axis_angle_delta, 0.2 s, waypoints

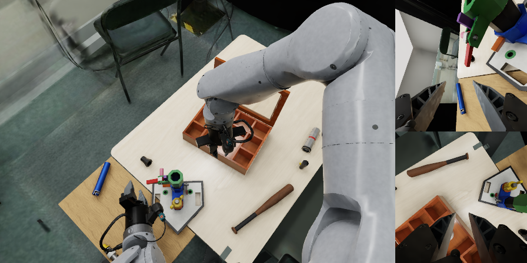R 347 -242 133, -25 5 -97, 22 98 0, 24. L 393 35 89, 90 -21 -39, -43 -22 -87, 52. Camera 91 -19 902, 41 -23 -88, -48 -88 0

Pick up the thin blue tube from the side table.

right position: -1.1 -2.6 0.0; rotation: 0.47 0.37 0.80 1.0; gripper: 2.5
left position: 1.1 0.5 0.3; rotation: -0.33 0.77 0.55 4.0; gripper: 5.4
